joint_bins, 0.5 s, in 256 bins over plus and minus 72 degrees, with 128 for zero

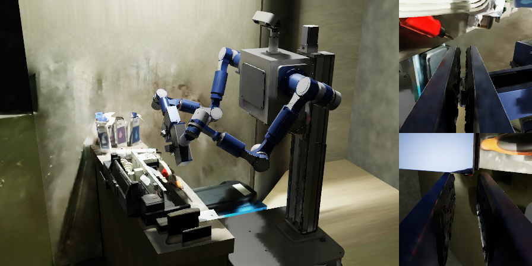R joints -68 112 102 -90 32 109 8, 433 11 133, 0 81 -58, 1 -58 -81, 14. L joints -117 -102 109 -93 -48 93 -38, 460 27 128, 0 -82 -57, 0 -57 82, 3. Camera 940 1678 841, -32 -88 -34, -94 34 0

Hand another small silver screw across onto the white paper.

149 105 120 139 133 141 93 38 126 133 126 121 127 136 125 0
